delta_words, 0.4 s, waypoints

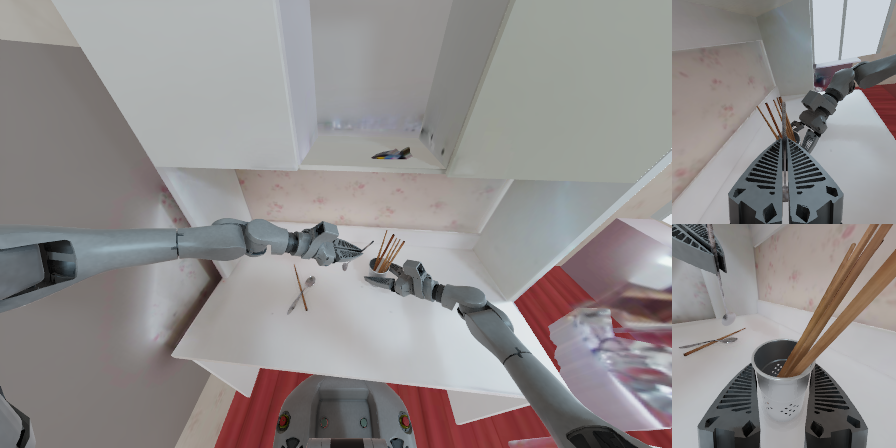R 157 643 491, -68 37 63, 68 0 73, 100. L 73 487 447, 81 50 30, 21 23 -95, 5. Base. Camera 699, -1 62 78, 100 1 0

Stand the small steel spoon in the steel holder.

R close 4 L right 89 up 46 away 39 tipnear 5 ccw 19 tipright 16 close 5 B500500500
